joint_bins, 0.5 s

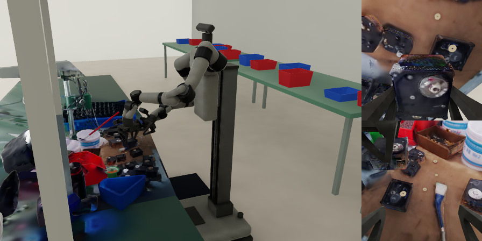R joints 33 24 -23 -133 -7 27 -8, 446 -10 102, 78 47 -42, 51 -86 -1, 89. L joints -37 20 -52 -88 -31 76 -72, 526 109 107, -1 1 -100, -87 -49 0, 55. Torso joints 695. Base. Camera 816 1724 814, -32 -88 -34, -94 34 0

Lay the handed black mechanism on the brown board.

113 127 113 140 128 130 130 255 131 118 125 122 128 154 133 40 128 128 128 128
